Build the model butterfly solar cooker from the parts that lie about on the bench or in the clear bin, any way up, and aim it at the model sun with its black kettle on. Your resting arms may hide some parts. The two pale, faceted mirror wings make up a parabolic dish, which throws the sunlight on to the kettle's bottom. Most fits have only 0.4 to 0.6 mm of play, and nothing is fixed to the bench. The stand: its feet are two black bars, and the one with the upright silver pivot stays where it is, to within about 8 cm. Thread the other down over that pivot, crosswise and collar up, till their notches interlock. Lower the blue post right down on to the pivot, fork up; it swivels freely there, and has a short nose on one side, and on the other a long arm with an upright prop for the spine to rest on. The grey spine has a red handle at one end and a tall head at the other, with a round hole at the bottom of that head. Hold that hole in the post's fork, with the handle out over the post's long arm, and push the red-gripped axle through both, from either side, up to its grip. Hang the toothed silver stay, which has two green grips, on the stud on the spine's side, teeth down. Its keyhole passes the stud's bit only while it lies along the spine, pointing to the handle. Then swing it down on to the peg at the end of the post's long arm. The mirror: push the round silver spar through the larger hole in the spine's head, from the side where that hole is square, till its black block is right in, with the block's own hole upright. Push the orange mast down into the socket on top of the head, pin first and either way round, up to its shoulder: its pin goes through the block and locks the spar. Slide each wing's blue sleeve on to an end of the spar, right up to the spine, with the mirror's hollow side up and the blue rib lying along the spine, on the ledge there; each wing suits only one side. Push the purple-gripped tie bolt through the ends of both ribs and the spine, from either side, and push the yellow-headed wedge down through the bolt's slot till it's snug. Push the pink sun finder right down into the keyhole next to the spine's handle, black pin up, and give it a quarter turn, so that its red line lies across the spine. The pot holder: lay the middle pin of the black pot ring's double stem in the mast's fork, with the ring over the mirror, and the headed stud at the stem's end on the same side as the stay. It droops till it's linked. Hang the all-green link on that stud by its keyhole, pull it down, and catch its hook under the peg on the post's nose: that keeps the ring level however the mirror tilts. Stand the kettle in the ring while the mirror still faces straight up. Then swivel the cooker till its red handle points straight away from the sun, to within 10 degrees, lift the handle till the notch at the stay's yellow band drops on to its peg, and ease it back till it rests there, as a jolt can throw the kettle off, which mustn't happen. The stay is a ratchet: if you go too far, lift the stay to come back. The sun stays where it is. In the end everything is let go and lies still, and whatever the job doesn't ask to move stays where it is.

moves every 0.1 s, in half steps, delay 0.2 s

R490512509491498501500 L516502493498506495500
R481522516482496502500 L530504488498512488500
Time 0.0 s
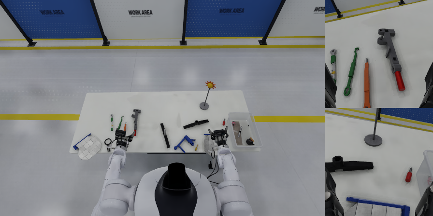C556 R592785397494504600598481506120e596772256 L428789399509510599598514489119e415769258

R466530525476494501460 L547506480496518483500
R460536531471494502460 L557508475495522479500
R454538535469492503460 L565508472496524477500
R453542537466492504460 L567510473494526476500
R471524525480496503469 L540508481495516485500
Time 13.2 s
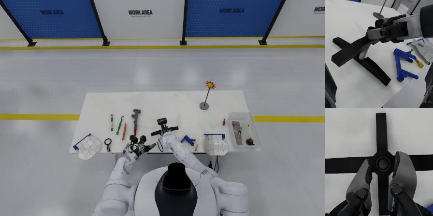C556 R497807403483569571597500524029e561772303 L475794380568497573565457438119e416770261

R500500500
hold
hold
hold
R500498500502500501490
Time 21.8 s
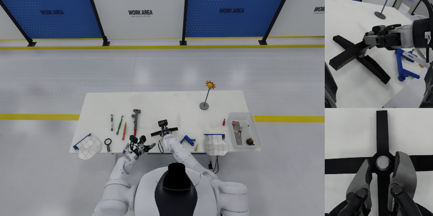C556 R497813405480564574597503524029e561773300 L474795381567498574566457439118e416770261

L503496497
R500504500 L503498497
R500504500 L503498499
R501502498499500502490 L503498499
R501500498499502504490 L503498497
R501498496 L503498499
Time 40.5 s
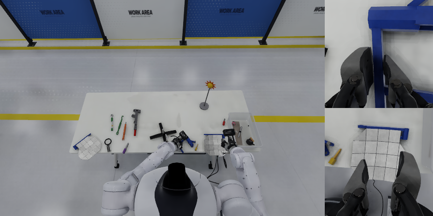C556 R598780369493564577600501509038e611760246 L531829388551566555558520421013e443773299

L496468500
L497470501
L497476501
L497482501
L497490503
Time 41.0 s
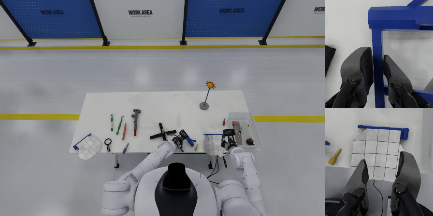C556 R598780369493564577600501509038e611760246 L531823387551566555558520421013e442774299

L497496503
L497498503
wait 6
R486490507496498505500 L495494496501496492490
R474478518489496511500 L491490494502494484490
R460460531486494518500 L485488488503492475490
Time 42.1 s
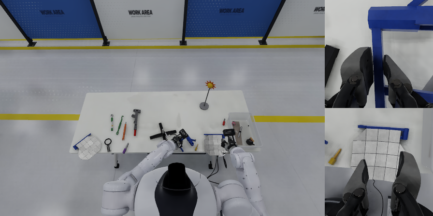C556 R597780369492565576600501509038e612760248 L530820388552566555559520422013e441774298

R453454537485494522500 L482486486504492469490
R467462530490496513500 L483494489503494477490
R466464532490498515500e541470566 L480496490499494480490
R453464533485498522500e547458577 L481486488500494474490
R463464533488498515500 L481488488499496476490
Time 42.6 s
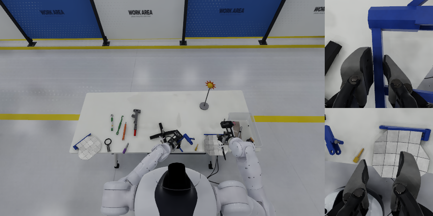C556 R588773375479572566598518512038e618759265 L528817386561552560566509425013e435775290

R457466532489500517500 L479492487499498476490
R447464535487502521500e514472572 L479486487498498473490
R447464535489502522500e517464567 L477490489497496475490
R452470535491504518500 L477488489495498474490
R443474535492506520500 L475488488493498474490
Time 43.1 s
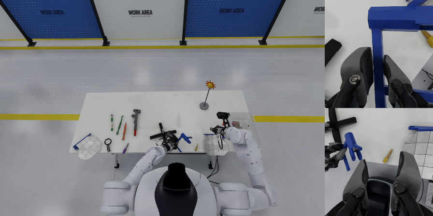C556 R576764382465574557593537508038e624753282 L523812383570537561568492427013e431776283

R439474534494506521500 L471488491494498476490
R436484531498510521500e487498538 L474490490493500476490
R432494529501514520500e483506528 L472488489491500475490
R437504524500512515500 L471492491489500478490
R432512518506510517500 L471494491487500478490
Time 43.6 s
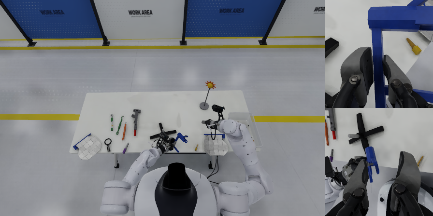C556 R562759391456570557584554499038e620753294 L518807381577523560564472428013e427775278

R434522515511512515500 L471492493487500478490
R432532508509512514500 L470494495487498478490
R433538501507510514500 L472494495487498480490
R436544498508508512500 L474494494484500481490
R438548495509506510500 L472494495484500481490
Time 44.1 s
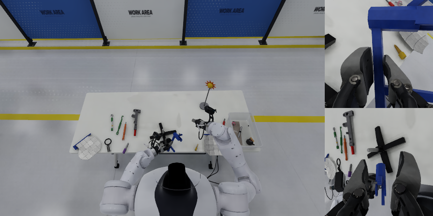C556 R546763396455559567576565494038e609762294 L512803379581512558555452432013e424775276

R459530495506502507500e453534473 L482500497490500487490
R460534493504500506500e452530470 L484502498489500489490
R455540495508502507500 L480498496484500485490
R444556490505500509500 L475496499481498484490
R462538492502500507500 L484502498487498490490
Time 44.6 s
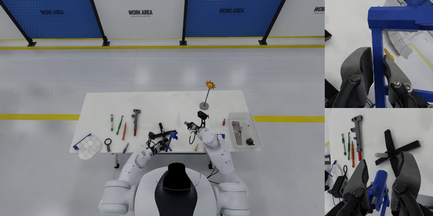C556 R534772396454550573571571496038e597772287 L507800378583506556546436439013e423774274

R464536492500498506500 L486502499488498491490
R455542495504498506500 L483498500484496487490
R444556490502496507500 L478496502481496484490
R461540489 L485498500487498490490
R464536492500498504500 L486500503484496491490
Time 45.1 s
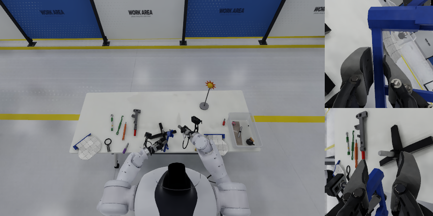C556 R523782395450544574566575499038e588776281 L502799379582504557539423450013e421773273

R455540495503496508500 L483498506476494484490
R457544489498494506500 L483498504479494487490
R469534492497496503500 L484500509477490489490
R472522495500498504500e479504494 L484500513472488484490
R480514496 L488502519470484484490
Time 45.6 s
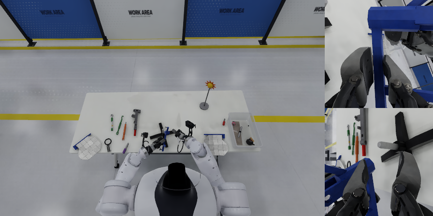C556 R514792393446542573563578502039e583778278 L498798380580505560531411466013e420773272

R494506498 L494502521469480486490
L501502524471478486490
L505504526474478490490
L506502517483484493490
L507500514490488494490
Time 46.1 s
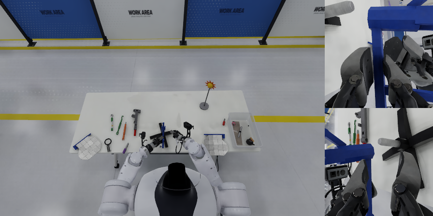C556 R511795392444541572561579502039e581778277 L495799386570513570523403495013e424774269

L505504515489488496490
L506504513489488496490
L506502513491488496490
L505502509494492498490
L507502509494492498490
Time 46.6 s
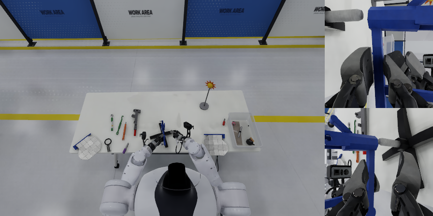C556 R511795392444541572561579502039e581778277 L496799390562519576519402509013e429776269

L506504511493490497490
L508500507496494499490
L506498502
hold
hold
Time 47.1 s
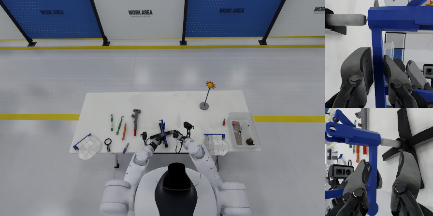C556 R511794392444541572561579502039e581778277 L497800392558522579517403514013e433777269

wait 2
L501504498
L499508497503500499490
L497514497
L498522495
L500518496
L501518498
L501518498
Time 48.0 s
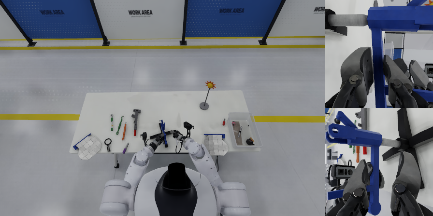C556 R511794392444541572561579502039e581778277 L497802392558520579517402512013e433777268

L498518499
L500516500
L500518500
L500516500
L500514500
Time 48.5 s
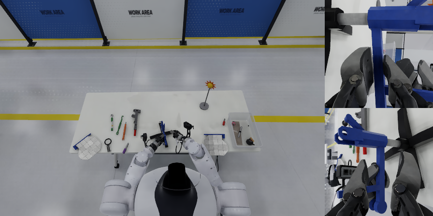C556 R511794392444541572561579502039e581778277 L497805392558520579517402513013e433777269

L500516500
L500516500
L500516500
L501516498
L501516498
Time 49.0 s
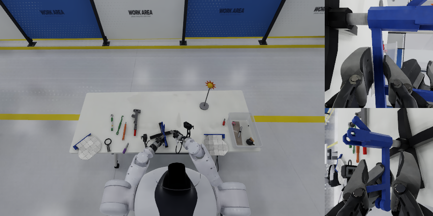C556 R511794392444541572561579502039e581778277 L497808392558520579517402513013e434777269

L500516500
L500518500
L500516500
L500516500
L500516500
